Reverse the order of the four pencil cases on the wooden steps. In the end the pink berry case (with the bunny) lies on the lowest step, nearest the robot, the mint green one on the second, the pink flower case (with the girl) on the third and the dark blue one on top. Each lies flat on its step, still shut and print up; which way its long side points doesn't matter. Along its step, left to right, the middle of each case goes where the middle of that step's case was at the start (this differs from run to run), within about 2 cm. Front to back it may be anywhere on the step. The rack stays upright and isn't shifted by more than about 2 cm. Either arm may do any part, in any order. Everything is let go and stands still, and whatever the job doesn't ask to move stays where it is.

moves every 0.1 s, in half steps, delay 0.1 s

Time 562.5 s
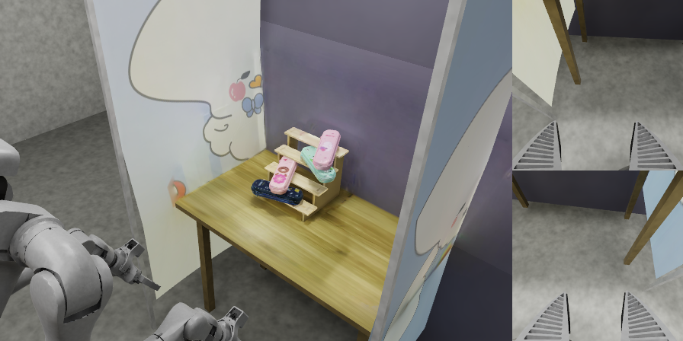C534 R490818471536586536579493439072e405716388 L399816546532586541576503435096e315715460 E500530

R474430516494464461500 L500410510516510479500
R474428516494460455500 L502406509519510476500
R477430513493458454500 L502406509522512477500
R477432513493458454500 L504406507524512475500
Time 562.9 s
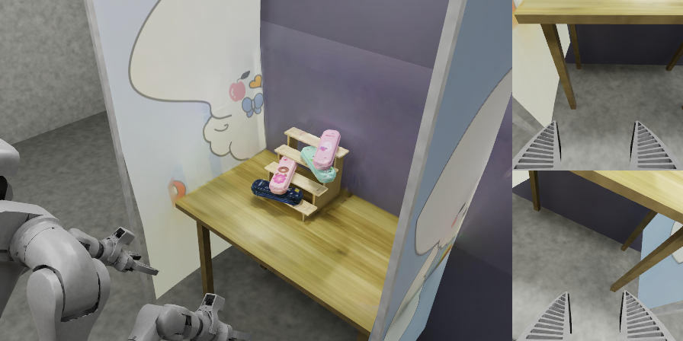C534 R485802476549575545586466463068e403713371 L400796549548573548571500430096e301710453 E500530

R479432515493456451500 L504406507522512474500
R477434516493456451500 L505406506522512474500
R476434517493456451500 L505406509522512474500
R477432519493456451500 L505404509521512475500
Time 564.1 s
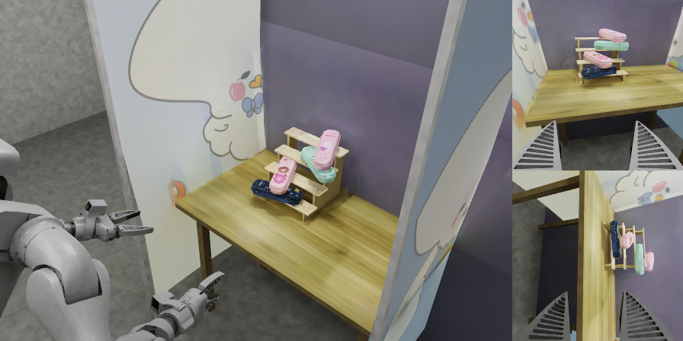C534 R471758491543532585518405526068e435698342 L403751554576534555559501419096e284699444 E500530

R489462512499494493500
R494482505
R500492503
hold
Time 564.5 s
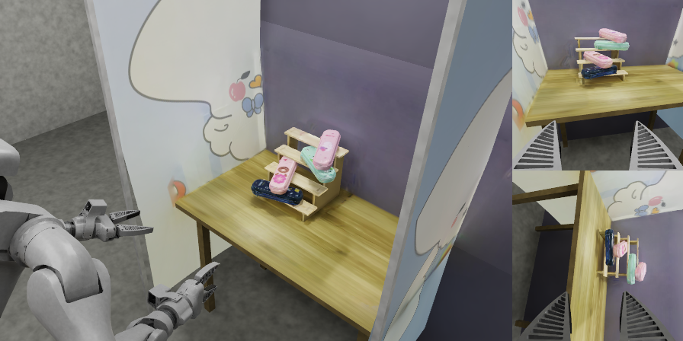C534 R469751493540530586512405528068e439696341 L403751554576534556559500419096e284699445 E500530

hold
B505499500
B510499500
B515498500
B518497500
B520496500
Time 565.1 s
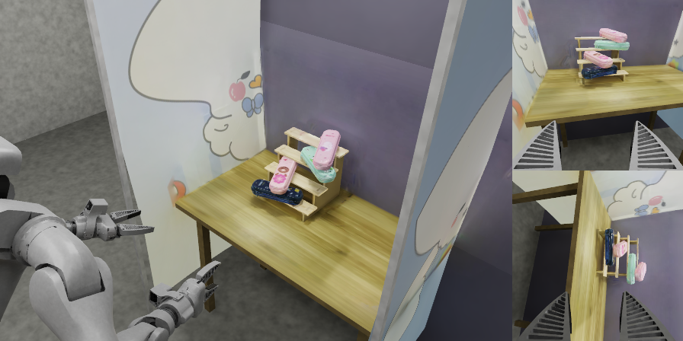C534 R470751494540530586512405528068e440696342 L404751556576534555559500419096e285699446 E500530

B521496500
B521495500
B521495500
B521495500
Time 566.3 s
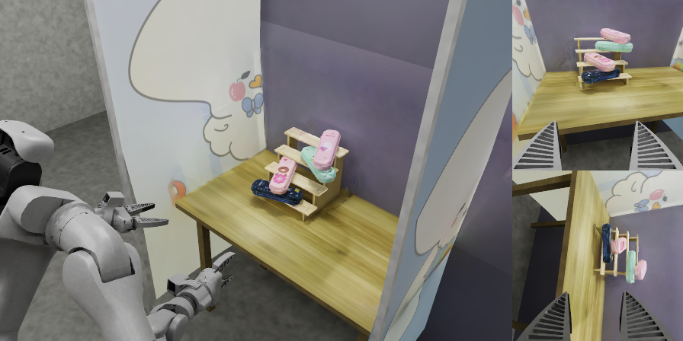C534 R480751503540530586512405528068e450696351 L414751565576534555559500419096e295699455 E500530

B521495500
B521495500
B521495500
B521496500
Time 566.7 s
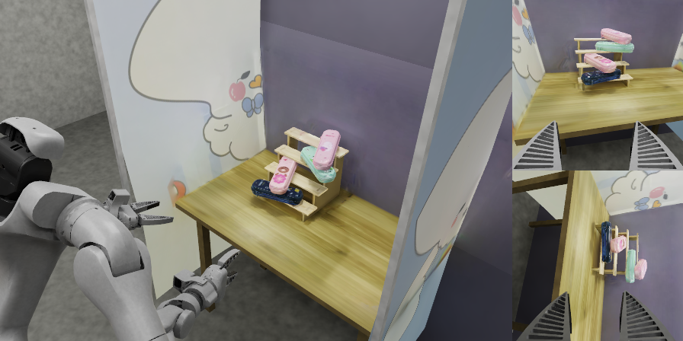C534 R484751507540530586512405528068e454696355 L418751568576534555559500419096e299699458 E500530

B521496500
B521496500
B521495500
B521495500
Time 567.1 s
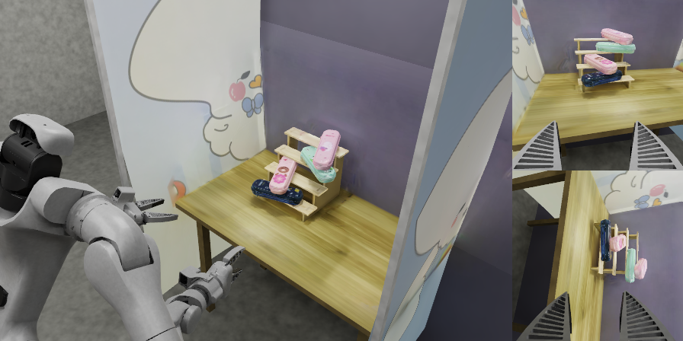C534 R488751510540530586512405528068e458696358 L422751571576534555559500419096e303699462 E500530

B521495500
B521495500
B521495500
B521495500
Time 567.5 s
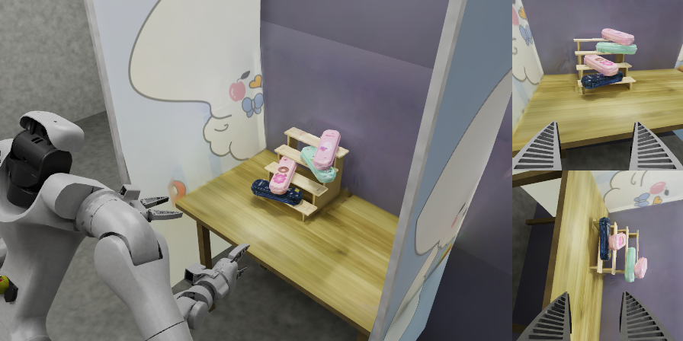C534 R491751513540530586512405528068e461696361 L425751574576534555559500419096e306699464 E500530

B521495500
B521495500
B521495500
B521495500
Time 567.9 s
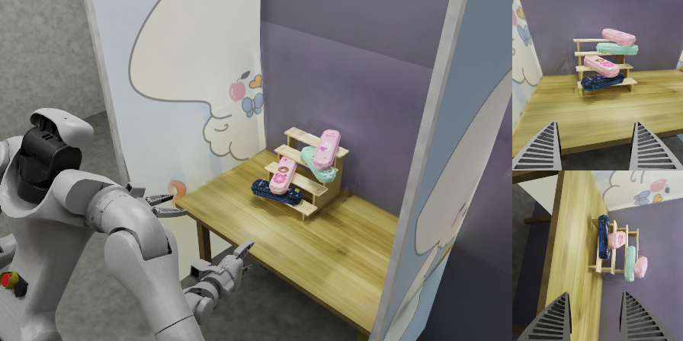C534 R495751516540530586512405528068e465696365 L429751578576534555559500419096e310699468 E500530

B521495500
B521495500
B521495500
B521495500
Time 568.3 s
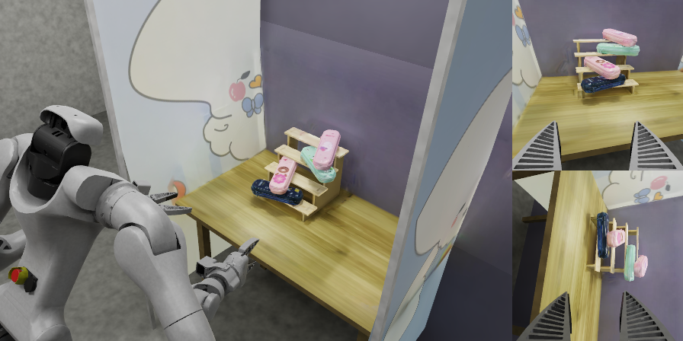C534 R499751519540530586512405528068e469696368 L433751581576534555559500419096e314699471 E500530

B521495500
B521495500
B521495500
B521495500
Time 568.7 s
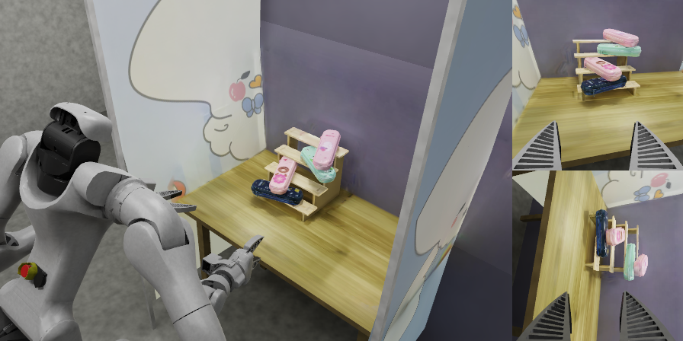C534 R502751522540530586512405528068e472696370 L436751584576534555559500419096e317699474 E500530

B521495500
B521495500
B521496500
B521496500
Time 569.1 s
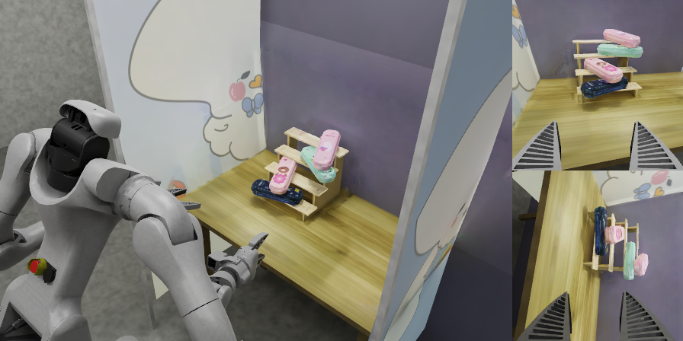C534 R506751526540530586512405528068e476696374 L440751587576534555559500419096e321699477 E500530

B521496500
B522495500
B522495500
B522495500
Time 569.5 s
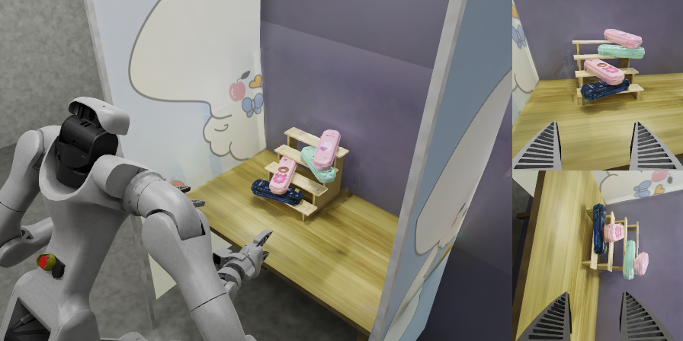C534 R510751529540530586512405528068e480696377 L444751591576534555559500419096e325699481 E500530

B521495500
B521495500
B521495500
B521495500
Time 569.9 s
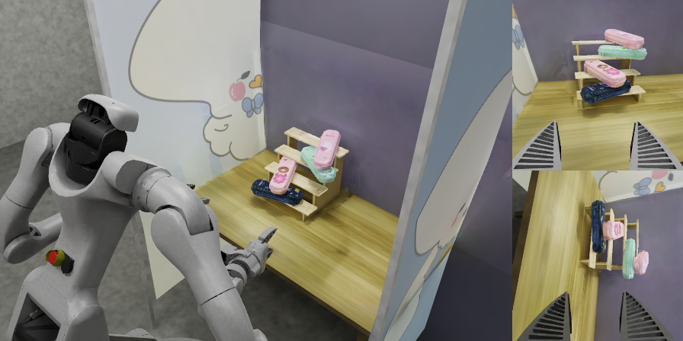C534 R513751532540530586512405528068e484696381 L447751594576534555559500419096e328699484 E500530

B521495500
B521495500
B521495500
B521495500
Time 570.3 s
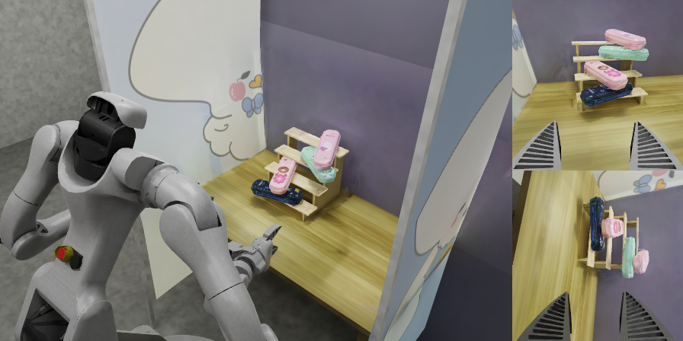C534 R517751535540530586512405528068e487696383 L451751597576534555559500419096e332699487 E500530

B521495500
B521495500
B521495500
B521495500
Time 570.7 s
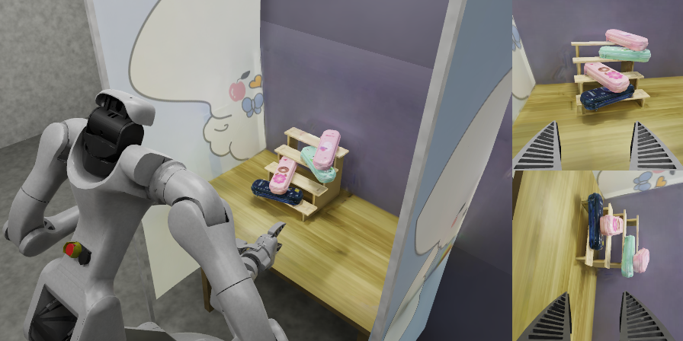C534 R521751539540530586512405528068e491696387 L455751600576534555559500419096e336699490 E500530

B521495500
B521495500
B521495500
B521495500
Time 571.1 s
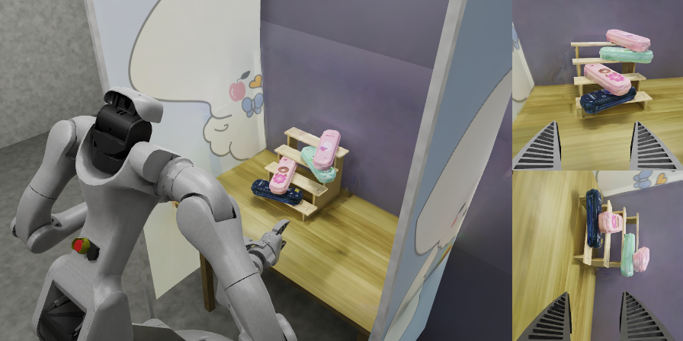C534 R524751542540530586512405528068e495696390 L458751603576534555559500419096e339699493 E500530

B521495500
B521496500
B521496500
B521496500
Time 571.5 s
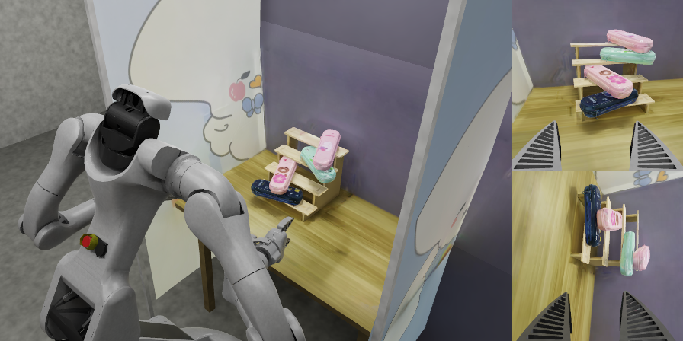C534 R528751545540530586512405528068e498696393 L462751606576534555559500419096e343699496 E500530

B521495500
B521495500
B521495500
B521495500
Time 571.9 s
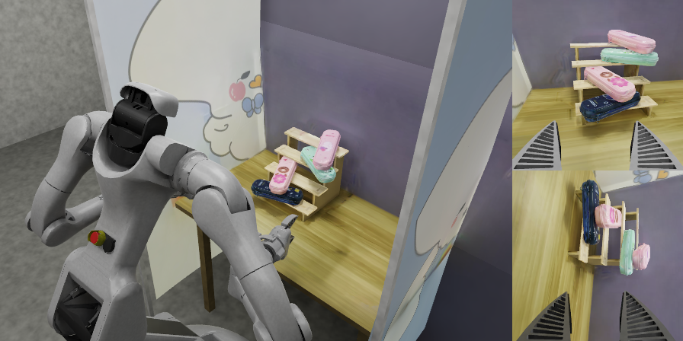C534 R532751548540530586512405528068e502696396 L466751610576534555559500419096e347699500 E500530

B521495500
B516496500
B511497500
B507497500
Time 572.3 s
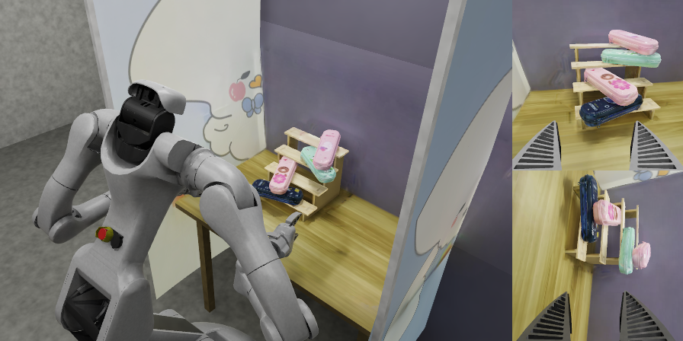C534 R535751551540530586512405528068e505696399 L469751613576534555559500419096e350699503 E500530

hold
hold
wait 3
R490504510 L505490506502498499500
R481508518 L509480514503496497500
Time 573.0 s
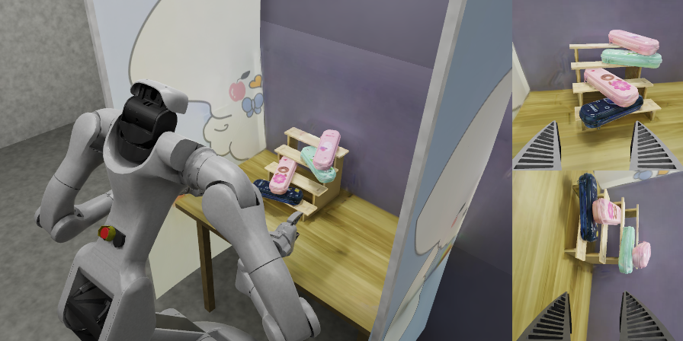C534 R536751552540530586512405528068e506696400 L470751613576534555559500419096e351699503 E500530

R468518537500496500500 L513468523506486492507
R461524553500494500500 L520460528510480487507
R448530576500490500500 L526446535516474482505
R443534591498486501500 L526442541519468479500
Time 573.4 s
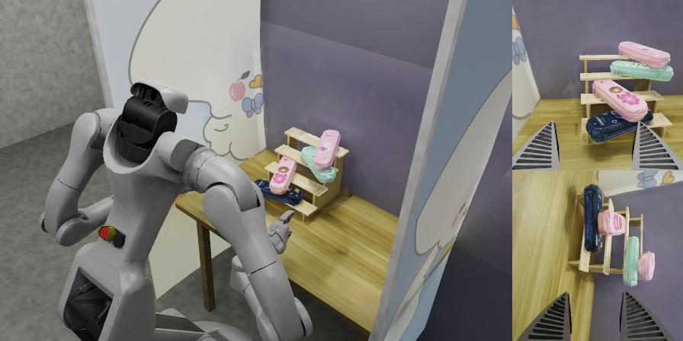C534 R530755558538531587511405529068e503701405 L472746617573529563565500424101e355701501 E500530

R446534601498484501500 L525444537516470479500
R450530606500482500500 L522450533513474481500
R452530609500482500500 L517460527508484488500
R456532611500484500500 L515468521505490493500
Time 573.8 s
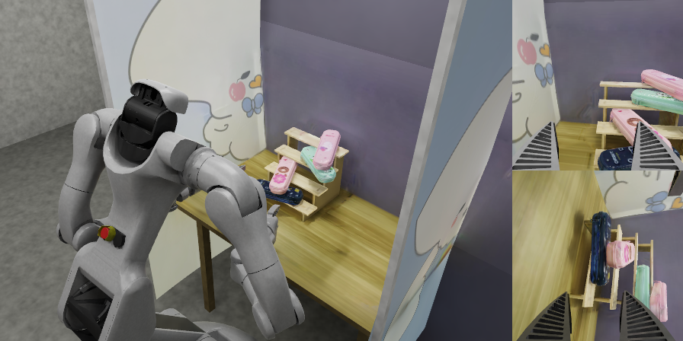C534 R517764579527533591507406532068e500710421 L477735625560511579580498440102e367707496 E500530

R462532614500484503500 L509480511503496497500
R464530617500484503500 L507492502
R470524615500486500500 L503498500
R472522611500488500500 L503496500
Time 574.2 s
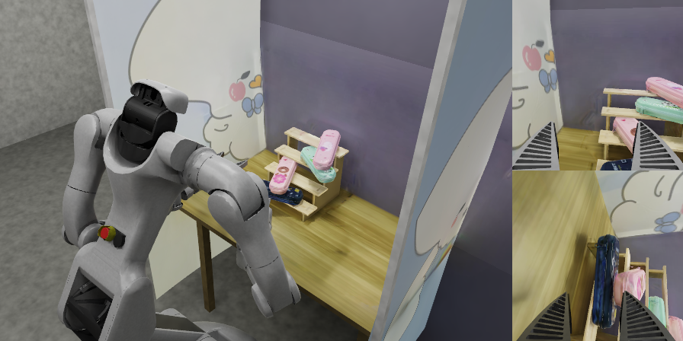C534 R510773600516535592504406534068e500715440 L478732627558509581582497442102e370708496 E500530

R479516595501492502500 L503496500
R485510582501494502500 L504498499e493500511
R488506561 Le493500511
R491502546
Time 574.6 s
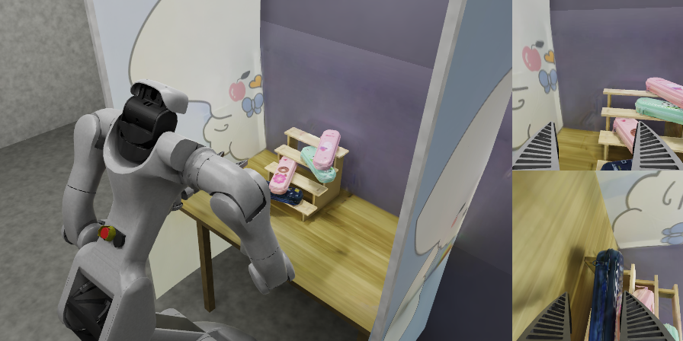C534 R507777617512535593502406535068e498716457 L478732627558509581582498442102e370708497 E500530

R492500525
R493498511
R494498502
R493500501
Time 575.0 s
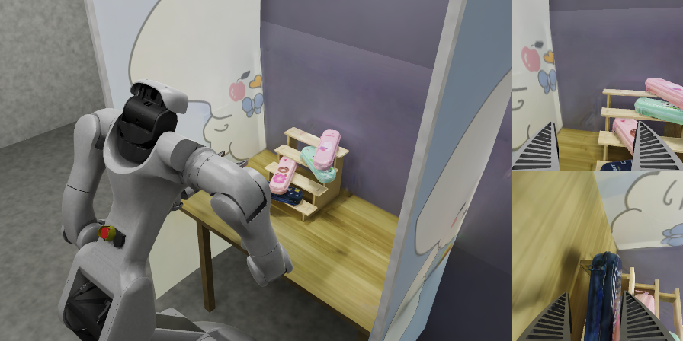C534 R507777622512535593502406535068e497715462 L478732627558509581582498442102e370708498 E500530

R493500501
R494500499
R496500501
hold
